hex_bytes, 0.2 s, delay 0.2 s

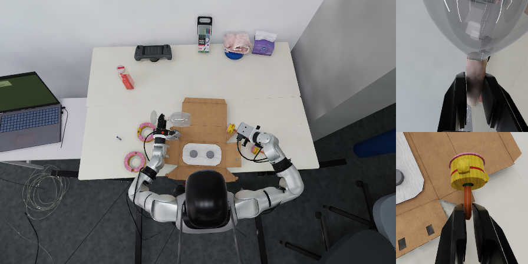R 193 881 282, -51 74 44, 48 -19 86, 7. L -164 879 358, 7 -6 100, 23 97 4, 14. Camera 1016, 0 95 31, 100 0 0

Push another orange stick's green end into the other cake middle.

6C483575476B7E4915FFF72079E76C8667A2705FFF
